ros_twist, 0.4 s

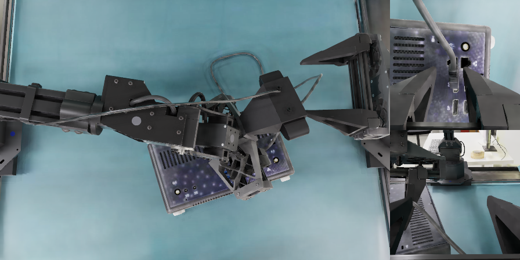R 2 -181 303, 1 100 2, 100 -1 1, 71. L -83 -106 226, -1 -54 -84, -93 -30 21, 26. Camera -167 -1 808, 21 -1 -98, -2 -100 0

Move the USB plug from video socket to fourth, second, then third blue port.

right_twist: {linear: {x: 0.000, y: 0.000, z: 0.000}, angular: {x: 0.00, y: 0.00, z: 0.00}}
right_gripper: {position: 0.071}
left_twist: {linear: {x: 0.001, y: -0.001, z: -0.004}, angular: {x: 0.13, y: 0.03, z: -0.04}}
left_gripper: {position: 0.027}
